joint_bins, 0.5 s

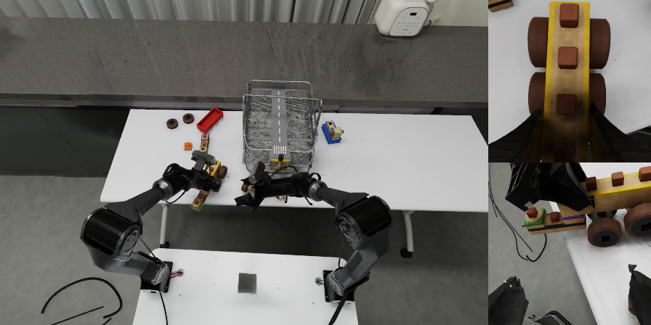R joints 31 101 -48 91 44 -109, 261 30 112, 9 85 -52, 93 -25 -25, 80. L joints -22 87 -45 1 26 -4, 309 164 89, 42 -15 -89, -33 -94 0, 31. Camera -130 -2 938, 52 3 -85, 5 -100 -1

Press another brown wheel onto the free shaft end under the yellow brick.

128 128 128 128 128 128 204 128 129 127 128 128 128 44
